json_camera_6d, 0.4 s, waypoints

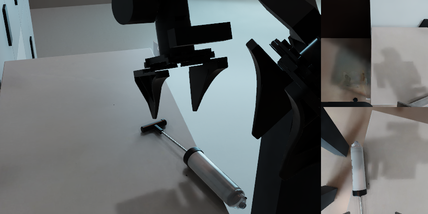R 23 2 804, 15 99 7, -91 16 -38, 74. L 131 48 536, -71 66 24, -21 -52 83, 74. Camera 542, 0 -85 -52
{"right": {"position": [0.023, 0.002, 0.804], "rotation": [0.385, 0.009, -0.923, -0.911, 0.164, -0.379], "gripper": 0.074}, "left": {"position": [0.131, 0.048, 0.536], "rotation": [-0.673, -0.537, -0.509, -0.210, -0.521, 0.827], "gripper": 0.074}}

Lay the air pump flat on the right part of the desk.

{"right": {"position": [0.040, 0.020, 0.810], "rotation": [0.421, -0.020, -0.907, -0.868, 0.282, -0.410], "gripper": 0.074}, "left": {"position": [0.131, 0.048, 0.536], "rotation": [-0.673, -0.537, -0.509, -0.210, -0.521, 0.827], "gripper": 0.074}}
